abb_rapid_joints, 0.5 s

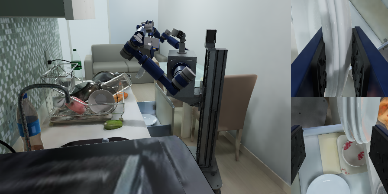R joints 27 40 18 -104 131 91 -33, 257 -206 273, 3 52 -85, 98 17 14, 49. L joints -43 93 -8 -79 -135 70 19, 263 -76 250, -6 -51 -86, -95 28 -10, 14. Camera 37 1488 573, 13 -93 -34, -99 -14 0
T_ROB_R: MoveAbsJ [27.2,40.5,17.9,-104.0,130.9,91.0,-32.9], vmax, fine, tool0;
T_ROB_R: g_MoveTo 49.3;
T_ROB_L: MoveAbsJ [-42.6,93.5,-7.7,-79.5,-135.2,69.8,18.7], vmax, fine, tool0;
T_ROB_L: g_MoveTo 14.4;

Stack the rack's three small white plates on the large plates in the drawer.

T_ROB_R: MoveAbsJ [27.2,40.5,17.9,-104.0,130.9,90.8,-32.9], vmax, fine, tool0;
T_ROB_R: g_MoveTo 49.0;
T_ROB_L: MoveAbsJ [-39.6,97.6,-6.5,-78.3,-133.1,66.5,22.3], vmax, fine, tool0;
T_ROB_L: g_MoveTo 0.0;
